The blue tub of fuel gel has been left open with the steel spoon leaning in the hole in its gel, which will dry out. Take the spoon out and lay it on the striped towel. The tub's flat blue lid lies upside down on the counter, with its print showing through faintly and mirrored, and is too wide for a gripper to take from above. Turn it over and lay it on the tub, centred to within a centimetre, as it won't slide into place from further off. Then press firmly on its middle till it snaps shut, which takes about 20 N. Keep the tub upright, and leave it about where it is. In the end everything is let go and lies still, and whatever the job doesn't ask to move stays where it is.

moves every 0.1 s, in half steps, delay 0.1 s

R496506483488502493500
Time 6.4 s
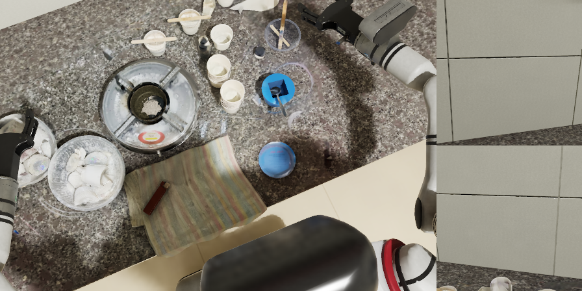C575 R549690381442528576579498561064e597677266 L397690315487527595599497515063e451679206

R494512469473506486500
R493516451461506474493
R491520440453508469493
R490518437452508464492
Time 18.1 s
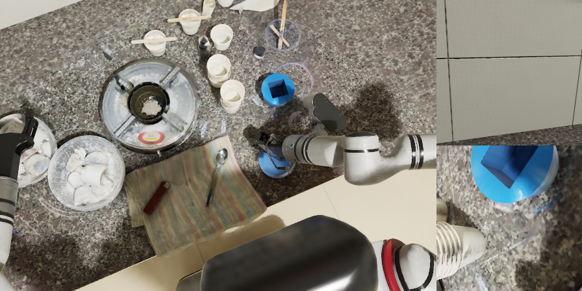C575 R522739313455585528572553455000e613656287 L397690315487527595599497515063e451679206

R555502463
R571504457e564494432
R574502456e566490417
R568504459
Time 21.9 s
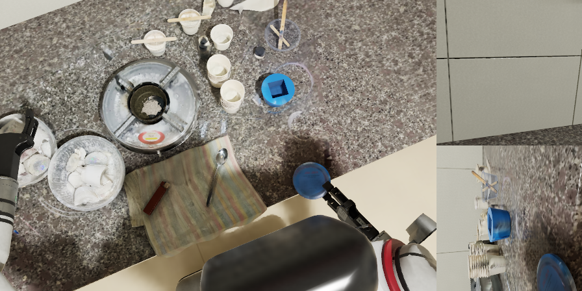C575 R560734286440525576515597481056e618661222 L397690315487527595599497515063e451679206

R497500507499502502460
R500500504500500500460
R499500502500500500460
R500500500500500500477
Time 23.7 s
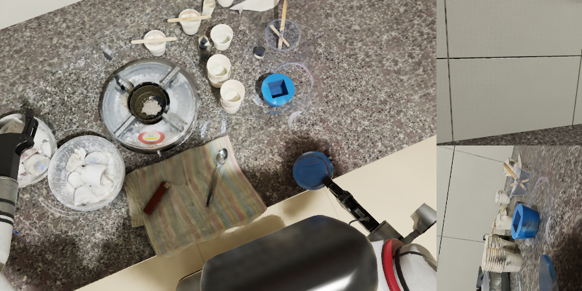C575 R558723291437521575541591509005e623655221 L397690315487527595599497515063e451679206

R490478533563470436496e518500529
R485476535564470436496e523498538
R488480538563472440496
R489482536566472439496
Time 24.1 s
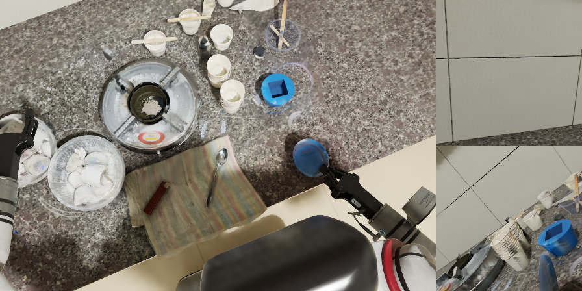C575 R556720299431519570570545556005e626654226 L397690315487527595599497515063e451679206

R485484535567472440496
R485486535569472441496e512506538
R482488536570472443496e511508544
R488492538568474444496
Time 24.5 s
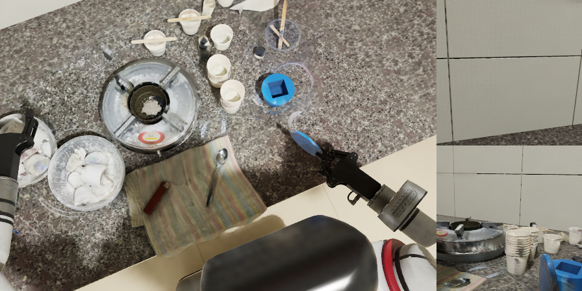C575 R553717306426517565561476576005e627656231 L397690315487527595599497515063e451679206

R487496536572474444496
R483498534573474447496
R480498535574472449496e500516555
R482498538574472449496e502512560
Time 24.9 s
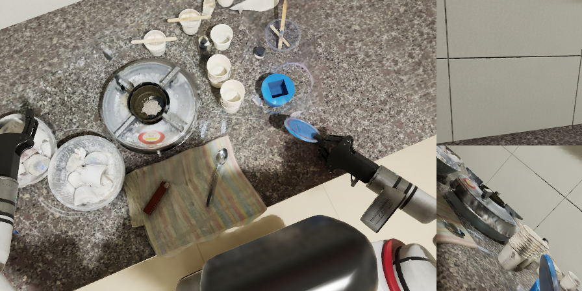C575 R550718313420516558523419554005e627659238 L397690315487527595599497515063e451679206

R487498536565476454496
R487498529559478460496
R491498520543484471496
R493496517528488480496
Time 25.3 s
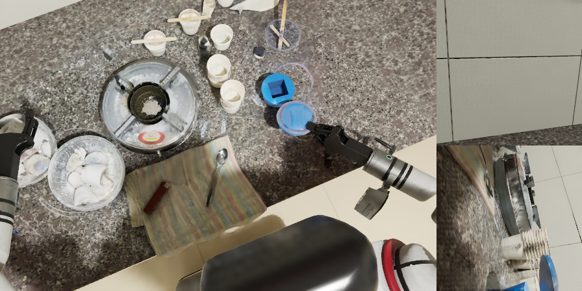C575 R548718320417517553490402516005e627660246 L397690315487527595599497515063e451679206

R497498507515494491496
R497496501
R496498498e503496508
R494496498e503496508
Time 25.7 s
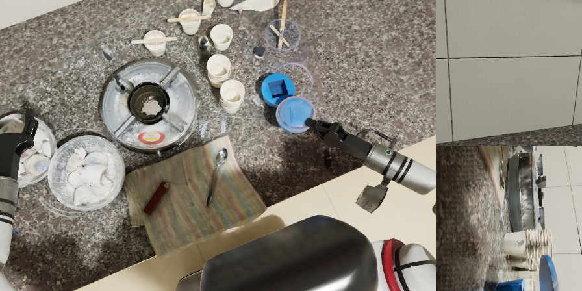C575 R548719321417517552485402509005e627660249 L397690315487527595599497515063e451679206

R500496500
R500496500
R498496499
R498496499
R498496499
R498496499
R498496499
R498496499
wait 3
R488502528
R479506554
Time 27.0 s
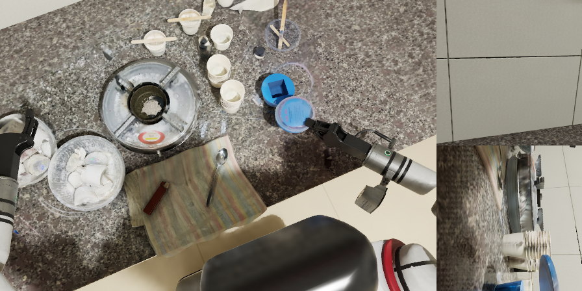C575 R547718322416517552485401509005e627660252 L397690315487527595599497515063e451679206

R483504545
R483504540e492500549
R482508547e488498558
R485502550
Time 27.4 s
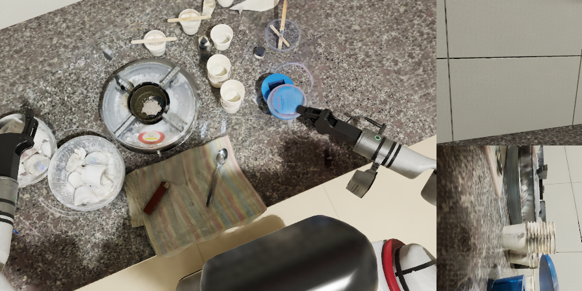C575 R543719332416517552486401509005e624662260 L397690315487527595599497515063e451679206

R489508536
R489512526
R487510520e487502531
R488508517e489498530
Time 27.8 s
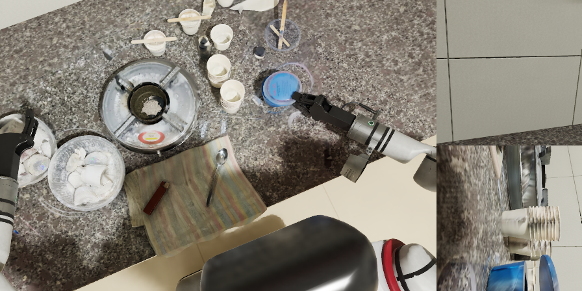C575 R541722338416517552485401509005e621663267 L397690315487527595599497515063e451679206

R495502517
R500508511
R499514502
R496516498
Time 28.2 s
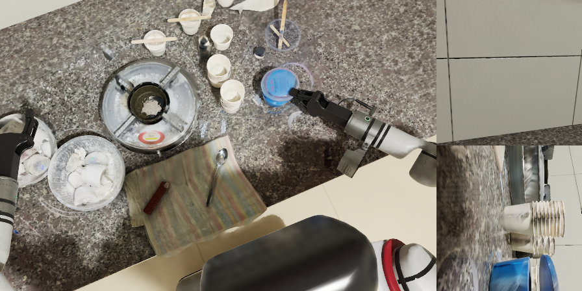C575 R541723341417517552485401509005e618664270 L397690315487527595599497515063e451679206

R494516498
R496510498
R496502498
hold
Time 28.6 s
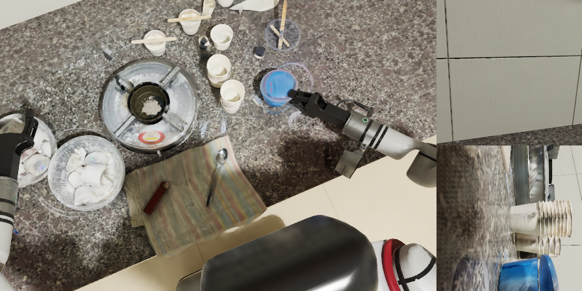C575 R541725341416517552486401509005e616665271 L397690315487527595599497515063e451679206

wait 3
R499502497498500499514
R499502497498500499509
R504502500500500500505
R504502500
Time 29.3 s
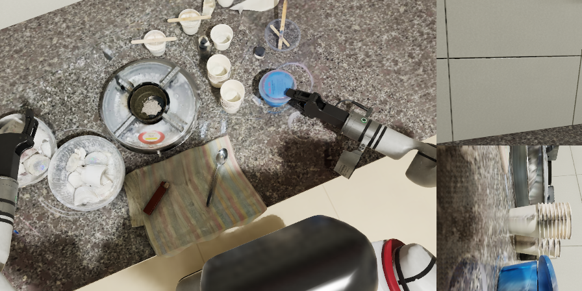C575 R540725341416517552486401509014e616665271 L397690315487527595599497515063e451679206

hold
hold
R508500492
R519500486
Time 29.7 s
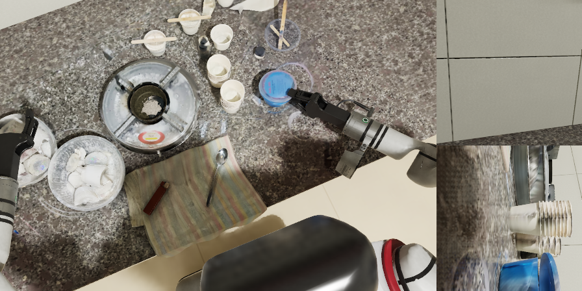C575 R541725340416517552486401509014e618664270 L397690315487527595599497515063e451679206

R529494482496500494500
R537486481494500489500
R514478502487502475487
R488478523479502463487
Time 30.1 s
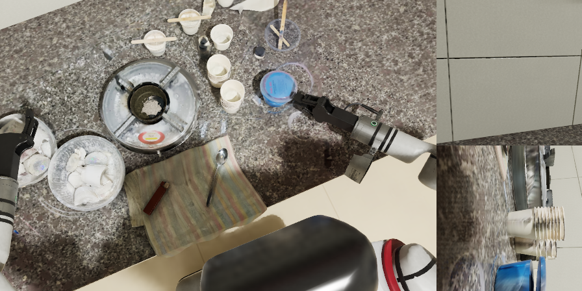C575 R543722337418527550478404515005e624656271 L397690315487527595599497515063e451679206

R467486542477500457500
R457510553476500455500
R458508547477500457500
R468506534480498456500
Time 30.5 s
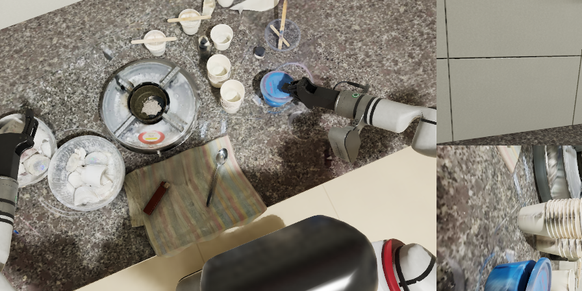C575 R534722345431559542452419533000e624638286 L397690315487527595599497515063e451679206

R486502522480498456500
R495496517479498458500
R499492517481498459500
R494484524483498460500
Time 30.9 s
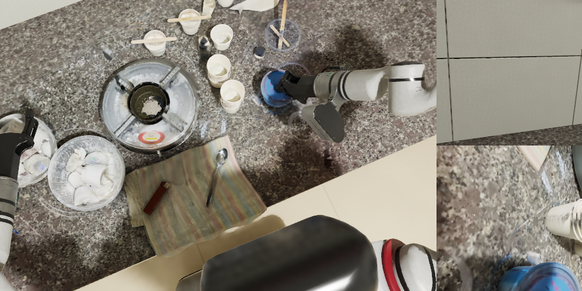C575 R534725346453583529428445542000e606618305 L397690315487527595599497515063e451679206

R495494507474504460500
R497506488464506456500
R485504478468504464500e426538520
R495508482475500467500e431550514
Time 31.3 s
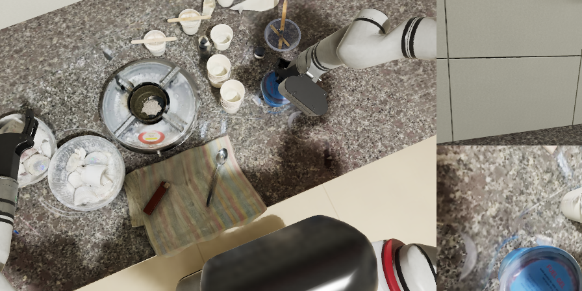C575 R533724348479597514418475551000e589613311 L397690315487527595599497515063e451679206

R508516486482500475500
R497510486487500484500
R496506494492500492500
R495506496e498522499
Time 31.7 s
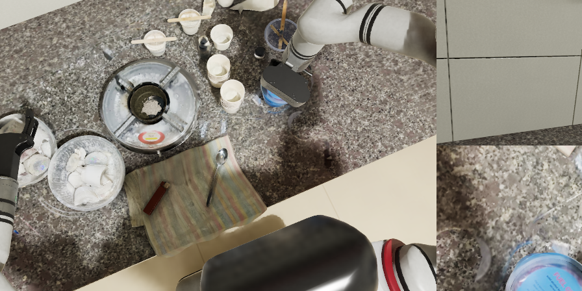C575 R535726347493600505415491553000e579620313 L397690315487527595599497515063e451679206

R499508497e507522499
R507514499
R502512501
R502512501
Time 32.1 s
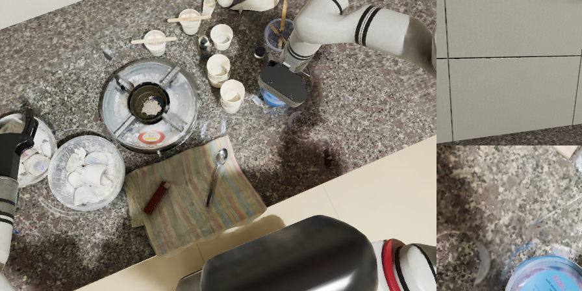C575 R534727346492600504416491553000e579622313 L397690315487527595599497515063e451679206

R503512499
R503510499
R502504501
R502504501
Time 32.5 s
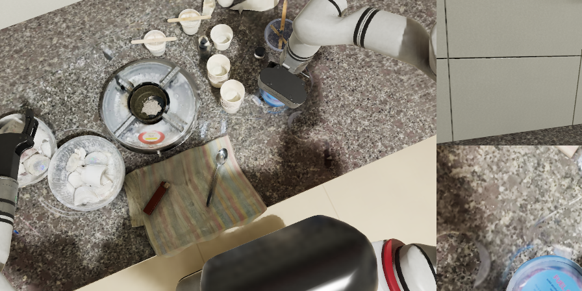C575 R534728346492600504416491553000e579622313 L397690315487527595599497515063e451679206

R502504501
R502504501
R502504501
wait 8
R502472501500500500514
R502442501500500500505
R508420521502500501512
R521418537502500501509
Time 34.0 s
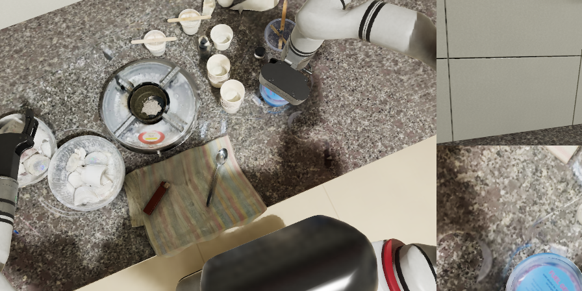C575 R535719347493600504415492552007e580618313 L397690315487527595599497515063e451679206

R533418555502502501533
R538422564502502501527
R523454538500504500515
R503486508
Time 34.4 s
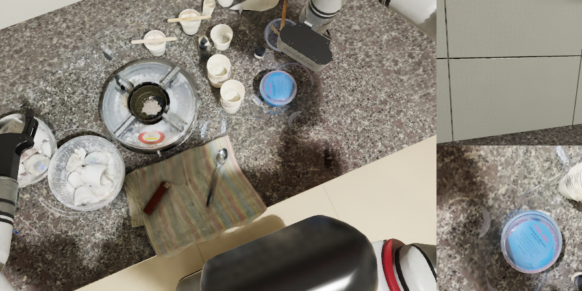C575 R542705357493600505416491553040e581613312 L397690315487527595599497515063e451679206

R495500496
hold
hold
hold
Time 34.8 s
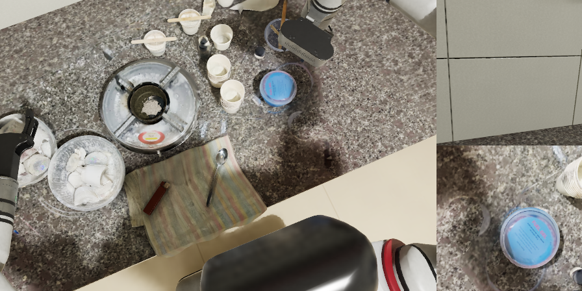C575 R542705357493600504416492553040e580613312 L397690315487527595599497515063e451679206

hold
hold
hold
hold
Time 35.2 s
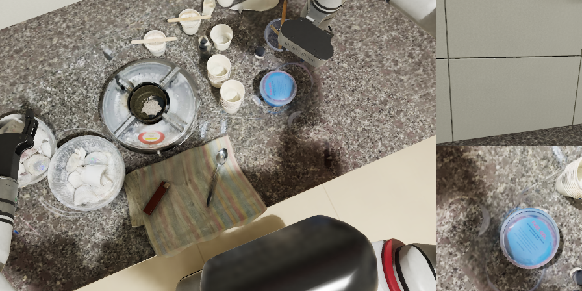C575 R541705357493600504416492553040e580613312 L397690315487527595599497515063e451679206

hold
hold
hold
hold
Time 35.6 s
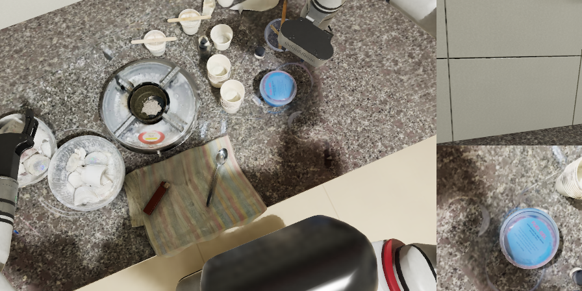C575 R541705357493600504416492553040e580613312 L397690315487527595599497515063e451679206

hold
